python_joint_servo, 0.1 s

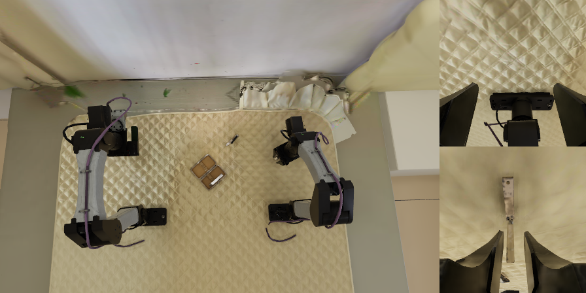R joints 3 89 49 -52 -1 69, 221 -259 37, -3 1 -100, -91 -42 2, 23. L joints 4 83 78 -75 1 5, 242 329 185, 18 0 -98, -1 -100 0, 86. Camera 70 -11 1111, 19 -1 -98, -3 -100 0
right.servo_j([0.060, 1.558, 0.860, -0.900, -0.016, 1.202])
right.gripper.move(0.023)
left.servo_j([0.076, 1.441, 1.363, -1.316, 0.012, 0.082])
left.gripper.move(0.086)

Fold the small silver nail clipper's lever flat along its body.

right.servo_j([0.105, 1.518, 0.904, -0.969, -0.006, 1.242])
right.gripper.move(0.024)
left.gripper.move(0.087)
